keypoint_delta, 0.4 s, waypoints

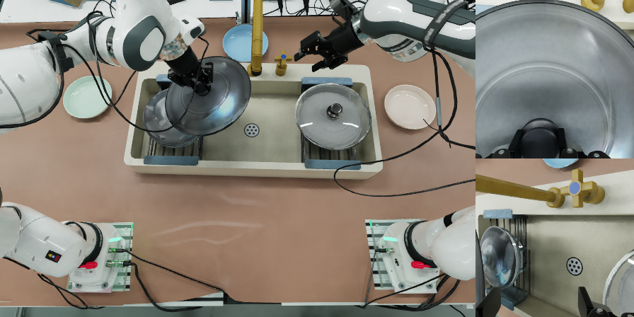R 189 712 541, -62 78 3, 78 62 -2, 79. L -120 739 479, 28 96 -3, 96 -28 -5, 38. Camera 1035, -2 95 32, 100 2 0

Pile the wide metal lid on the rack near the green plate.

R438508575564573506589508506 L447512505421523503493495499
